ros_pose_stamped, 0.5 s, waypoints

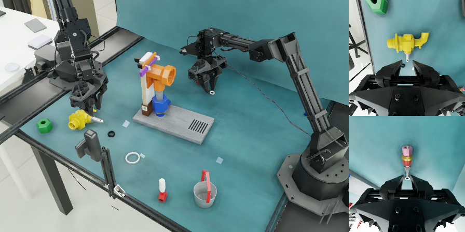R 211 -5 19, -5 -14 -99, 94 -35 0, 21. L -155 221 73, -2 -2 -100, 98 21 -3, 33. Camera -682 -439 796, 61 40 -69, 55 -84 0
right_pose: {position: {x: 0.2114, y: -0.0048, z: 0.0189}, orientation: {x: 0.819, y: 0.569, z: -0.060, w: 0.042}}
right_gripper: {position: 0.0205}
left_pose: {position: {x: -0.1553, y: 0.2209, z: 0.0726}, orientation: {x: -0.627, y: -0.778, z: 0.014, w: 0.004}}
left_gripper: {position: 0.0330}

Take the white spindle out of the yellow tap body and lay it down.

right_pose: {position: {x: 0.2114, y: -0.0051, z: 0.0186}, orientation: {x: 0.819, y: 0.569, z: -0.061, w: 0.042}}
right_gripper: {position: 0.0222}
left_pose: {position: {x: -0.1553, y: 0.2217, z: 0.0278}, orientation: {x: -0.627, y: -0.779, z: 0.013, w: 0.004}}
left_gripper: {position: 0.0334}
